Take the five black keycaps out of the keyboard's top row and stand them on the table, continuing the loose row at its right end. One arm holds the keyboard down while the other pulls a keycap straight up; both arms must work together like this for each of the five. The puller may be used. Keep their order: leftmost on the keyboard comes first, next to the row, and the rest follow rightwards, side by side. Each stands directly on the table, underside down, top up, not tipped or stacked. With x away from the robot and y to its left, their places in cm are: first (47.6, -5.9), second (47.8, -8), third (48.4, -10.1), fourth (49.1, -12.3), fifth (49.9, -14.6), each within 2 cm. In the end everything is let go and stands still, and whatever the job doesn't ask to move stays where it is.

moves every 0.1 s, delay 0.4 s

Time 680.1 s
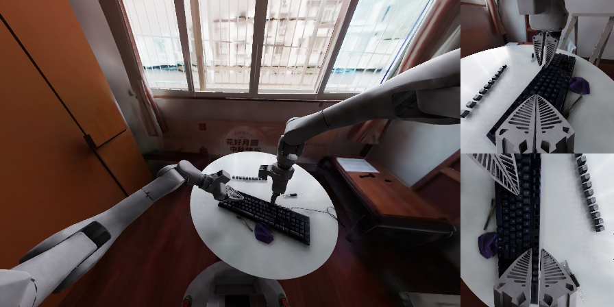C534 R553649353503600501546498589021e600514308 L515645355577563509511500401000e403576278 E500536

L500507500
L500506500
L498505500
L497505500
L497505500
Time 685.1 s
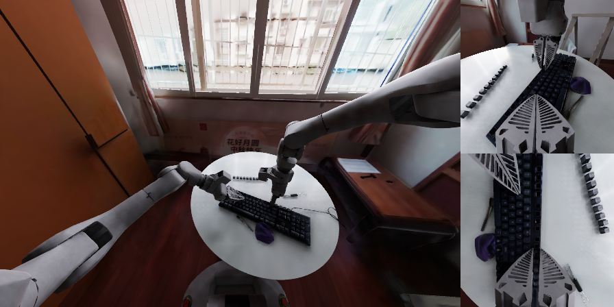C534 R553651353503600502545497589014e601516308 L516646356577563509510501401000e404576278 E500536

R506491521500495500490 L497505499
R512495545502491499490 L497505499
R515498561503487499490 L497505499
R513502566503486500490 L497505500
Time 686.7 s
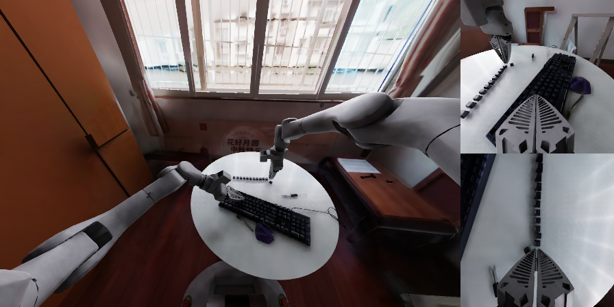C534 R563652401504599512511487599002e584531316 L516646356577563509510501401000e404576278 E500536

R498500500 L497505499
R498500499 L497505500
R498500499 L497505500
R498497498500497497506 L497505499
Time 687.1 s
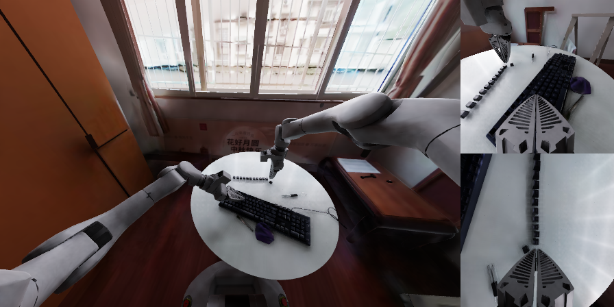C534 R564653401504599513512487598002e584531316 L516646356577563509510501401000e404576278 E500536

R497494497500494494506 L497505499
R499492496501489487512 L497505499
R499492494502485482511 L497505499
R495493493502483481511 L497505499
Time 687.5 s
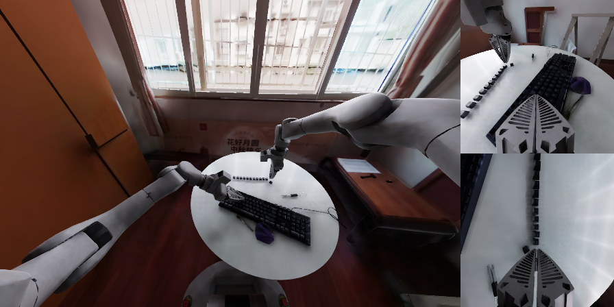C534 R564653401504599513511487599003e583531316 L516646356577563509510501401000e404576278 E500536

R495495494502483480507 L497505499
R496498494502483480500 L497505499
R495499493501483480500 L497505500
R496500494501485482500 L497505499
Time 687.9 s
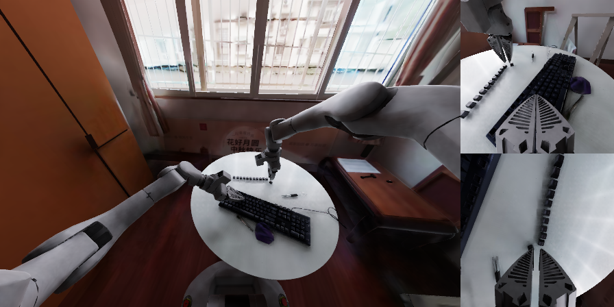C534 R562651398521597516491486599016e578525318 L516646356577563509510501401000e404576278 E500536

R496500494501486485500 L497505499
R498501495501491490500 L497505500
R499500498501495494500 L497505499
R502500501501498496500 L497505499
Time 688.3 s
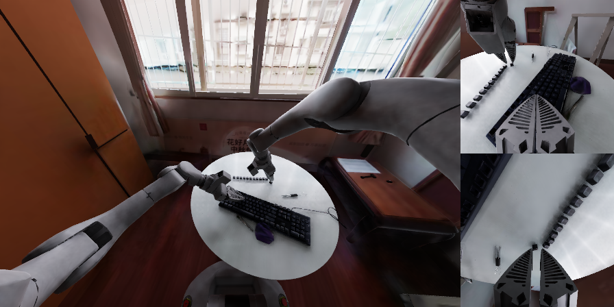C534 R561650395541587525464490593021e566522319 L516646356577563509510501401000e404576278 E500536

R502500501 L497505499
R503499502 L497505499
R504499502 L497505500
R504500501 L497505500
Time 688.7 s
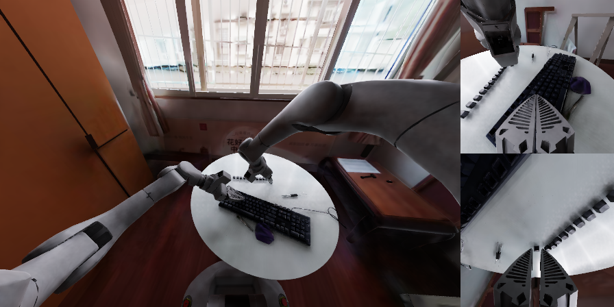C534 R559650392549582531453494588021e559522319 L516646356577563509510501401000e404576278 E500536

R504500501 L497505499
R503499501 L497505499
L497505499
L497505499
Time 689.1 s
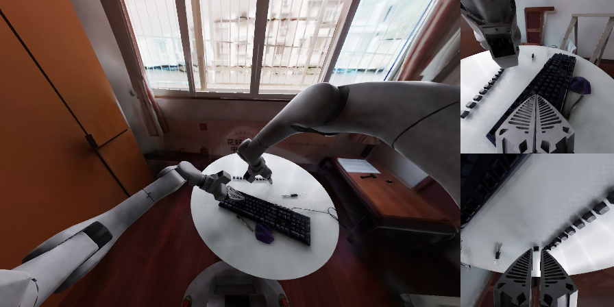C534 R559650393549581531453495588021e558523319 L516646356577563509510501401000e404576278 E500536

L497505500
L497505499
R501501501 L497505499
R501502501 L497505499
R501503501 L497505499
R501504500 L497505500
R501504500 L497505499
R500504501 L497505499
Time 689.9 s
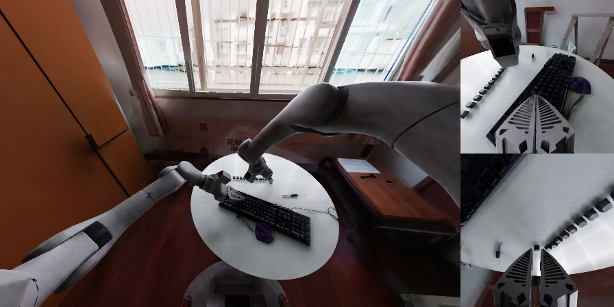C534 R560650393550581532453495588021e558523319 L516646356577563509510501401000e404576278 E500536

R500504501e507506501 L497504500
R500504501e507505501 L497504500
R500505497 L497505499
R499504498 L497505499
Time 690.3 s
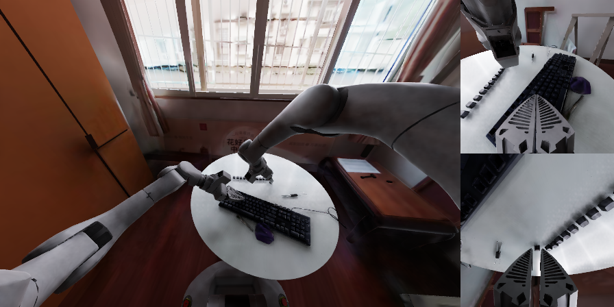C534 R561651393550581532453495588021e558523319 L516646356577563509510501401000e404576278 E500536

R499504499 L497504499
R500505499 L497504499
R500505499 L497505499
R500505499 L497505499
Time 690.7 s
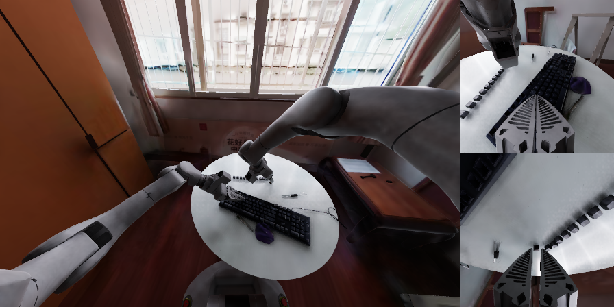C534 R561652394550580532453494588021e559525320 L516646356577563509510501401000e404576278 E500536

R500504500 L497505500
R500504500 L497505500
R500504501 L497505499
R500505501 L497504499
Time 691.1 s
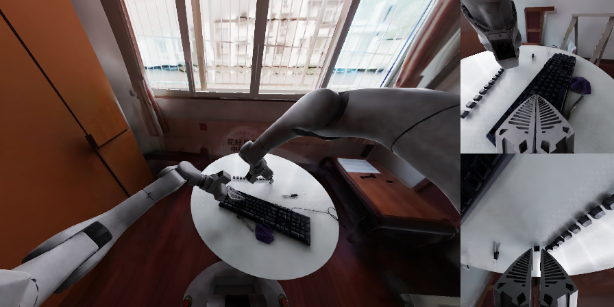C534 R562652393550580532453495588021e560526320 L516646356577563509510501401000e404576278 E500536

R499505500 L497504500
R499505500 L497504500
R500505501 L497504499
R499504500 L497504499
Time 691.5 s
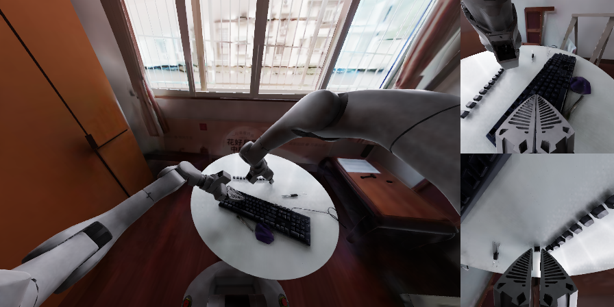C534 R562653394550580532453495588021e560526320 L516646356577563509510501401000e404576278 E500536

R499504500 L497504500
R499505500 L497505500
R499505500 L497505499
R499503500 L497505499
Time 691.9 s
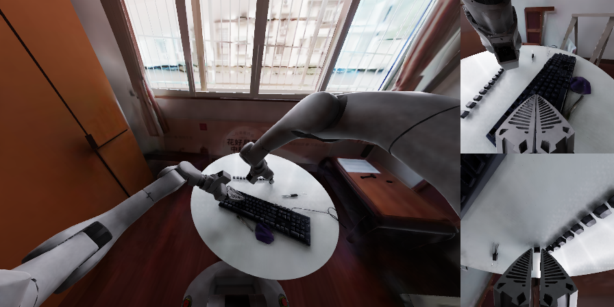C534 R563654394550580532453495588021e560527320 L516646356577563509510501401000e404576278 E500536

R499502500 L497504500
R498502500 L497504500
R499502500 L497504499
L497504499
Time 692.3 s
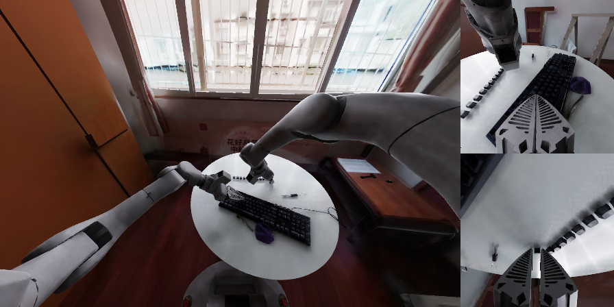C534 R563655394550580532453495588021e560528320 L516646356577563509510501401000e404576278 E500536

L497504500
L497504500
L497505499
R500501500500500500486 L497505499
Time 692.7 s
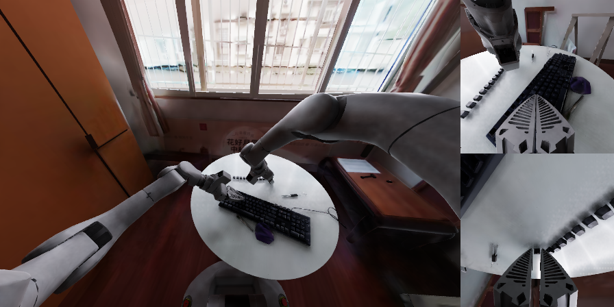C534 R563655394550581532453495588021e560528320 L516646356577563509510501401000e404576278 E500536

R500501500500500500486 L497505500
R500501500500500500493 L497505500
R500500500500500500493 L497505499
R500500500500500500493 L497504499
L497504500
R500499500 L497504500
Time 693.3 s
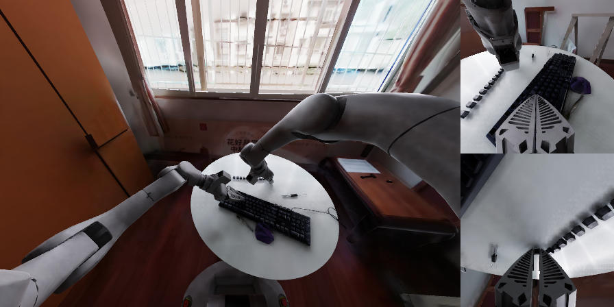C534 R563655394550581532453495588014e560528320 L516646356577563509510501401000e404576278 E500536

R500497500 L497504499
R500492500 L497504499
R500489500 L497504500
R501490501500502504490 L497504500
R501492501499505508490 L497505499
R501494503498509516490 L497505499
R501496504498513521490 L498505500
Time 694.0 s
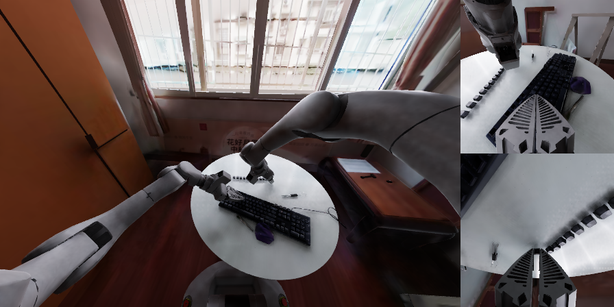C534 R563653394550581532452495588014e561526320 L516646356577563509510501401000e404576278 E500536

R504497505499514523490 L497505500
R503498506499514523490 L497504499
R503498506498514523490 L497504499
R501499507498514523490 L497504500
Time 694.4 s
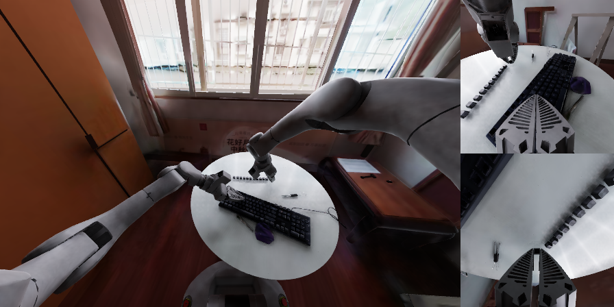C534 R563651394539588526461490592014e569522319 L516646356577563509510501401000e404576278 E500536

R501502504497514523490 L497504500
R500504503497514523490 L497504499
R500505503498514522490 L497504499
R500506502498514522490 L497504500
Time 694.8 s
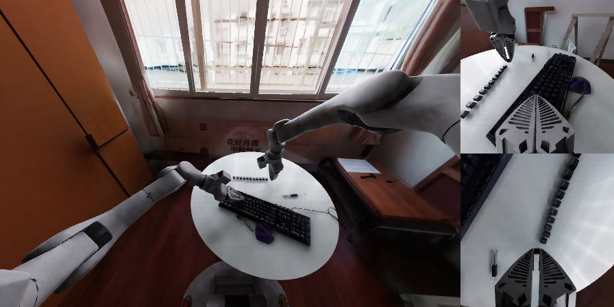C534 R564650397514597519484483597014e586522316 L516646356577563509510501401000e404576278 E500536

R499507502497512520490 L497504500
R500508502497511518490 L497505499
R499507500498507512490 L497505499
R500506498499504507490 L497504500
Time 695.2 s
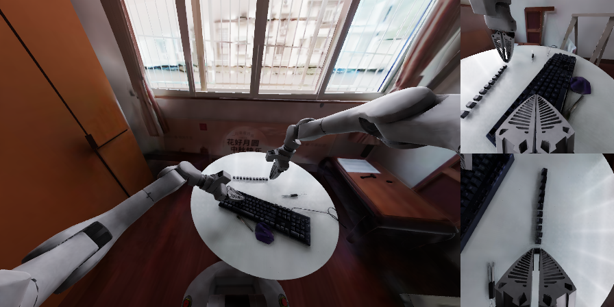C534 R563650400485598516508485599014e597530311 L516646356577563509510501401000e404576278 E500536

R496501500500502504490 L497504500
R497499500 L497505499
R496498501 L497505499
R496498501 L497504500
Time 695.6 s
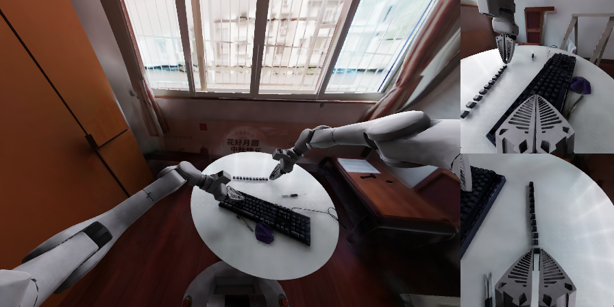C534 R564653401468593517523491597014e600540308 L516646356577563509510501401000e404576278 E500536

R496498502 L497504500
R498498502 L497504499
L497504499
L497505500
